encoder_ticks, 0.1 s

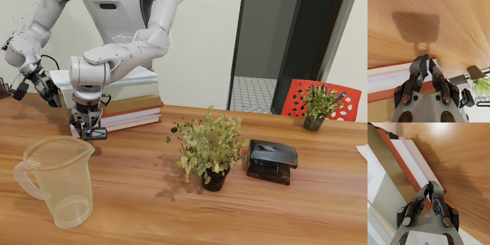R joints -81 -47 69 -108 -2 28 56, 349 -133 69, 21 65 -73, -14 -72 -68, 0. L joints 38 -98 -72 -46 60 53 -87, 481 33 43, -9 -30 -95, 60 -78 19, 0. Camera 1110 466 498, -86 -12 -50, -16 99 4
1127,1516,2829,819,2030,2371,2690,0,2481,935,1230,1522,2735,2652,1063,0

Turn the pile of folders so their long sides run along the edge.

1107,1520,2832,804,2034,2381,2690,0,2483,936,1258,1508,2707,2660,1051,0
